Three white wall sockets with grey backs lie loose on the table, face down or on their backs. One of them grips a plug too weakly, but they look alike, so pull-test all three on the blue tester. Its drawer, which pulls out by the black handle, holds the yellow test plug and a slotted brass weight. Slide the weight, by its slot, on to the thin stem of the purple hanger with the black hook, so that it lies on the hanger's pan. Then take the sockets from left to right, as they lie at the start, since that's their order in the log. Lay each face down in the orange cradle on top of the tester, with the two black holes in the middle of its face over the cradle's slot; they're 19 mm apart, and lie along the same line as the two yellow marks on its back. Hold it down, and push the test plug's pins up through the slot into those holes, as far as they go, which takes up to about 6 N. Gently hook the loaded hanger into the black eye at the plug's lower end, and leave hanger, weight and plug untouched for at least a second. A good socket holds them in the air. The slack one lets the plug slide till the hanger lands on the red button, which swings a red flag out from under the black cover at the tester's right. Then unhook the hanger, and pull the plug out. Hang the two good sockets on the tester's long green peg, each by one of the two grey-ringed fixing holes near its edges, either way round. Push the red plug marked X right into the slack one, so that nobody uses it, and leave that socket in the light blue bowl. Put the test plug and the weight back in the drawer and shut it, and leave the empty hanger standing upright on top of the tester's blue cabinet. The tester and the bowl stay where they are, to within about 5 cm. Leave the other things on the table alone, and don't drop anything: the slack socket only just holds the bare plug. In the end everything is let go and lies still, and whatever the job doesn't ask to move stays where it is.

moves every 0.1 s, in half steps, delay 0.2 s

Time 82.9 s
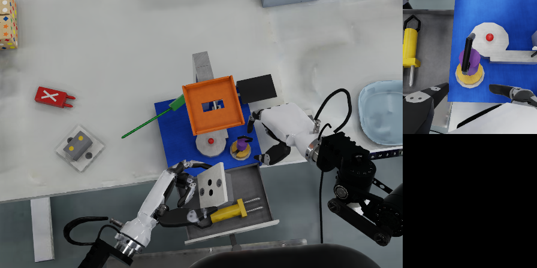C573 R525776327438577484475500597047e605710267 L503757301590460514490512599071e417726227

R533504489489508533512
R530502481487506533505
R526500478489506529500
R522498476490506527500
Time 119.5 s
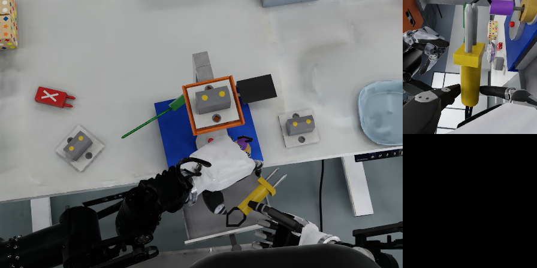C573 R522762295421494560498600508021e616700263 L515754299546581463567496574082e420713261

R502500500504498500490 L474504502498494498500
R504498502508496499490 L472502504498494498500
R506500503508494497490 L470500503498494500500
R506498505508494497490 L470500503500494500500e482506474
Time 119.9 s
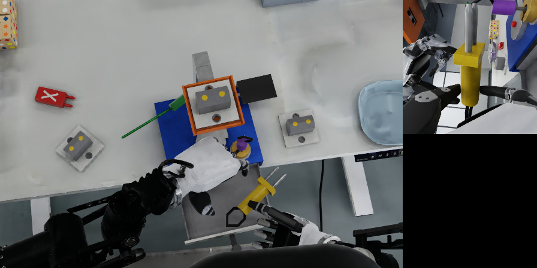C573 R522762295420493559498600510021e616700263 L510755299548580464565496576082e416714257

R505498506508496497490 L470502503500492498500e483508470
R506498505508496497490 L470504501498492498500
R506498505508494499490 L470502503498494500500
R506498505508496499490 L472500504498496500500
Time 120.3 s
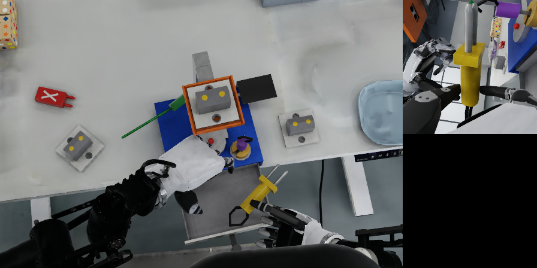C573 R523762295417491556500599516021e616698263 L504755300550580467560495580082e412714253

R505498506508496497490 L474496504498494498500
R505496506508494497490 L473494506500494498500
R507496507508494497490 L471494508500494498500
R507496507510496497490 L471494508498494500500
